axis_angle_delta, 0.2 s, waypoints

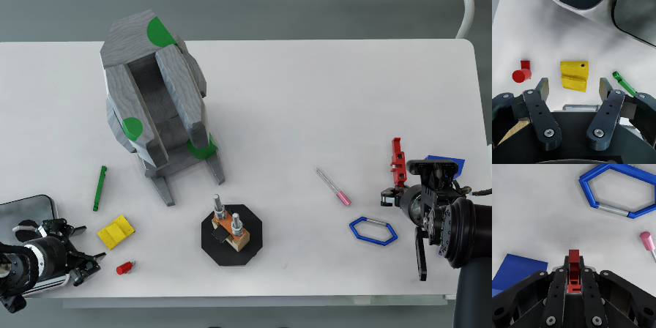R 417 -308 49, 42 2 -91, -4 100 1, 14. L 287 338 60, 32 -38 -87, 76 65 0, 66. Camera 141 18 1183, 28 1 -96, 2 -100 0

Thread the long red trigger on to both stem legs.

right position: 0.3 1.4 1.0; rotation: 0.82 0.43 -0.39 1.1; gripper: 0.0
left position: 0.0 0.0 0.0; gripper: 6.6
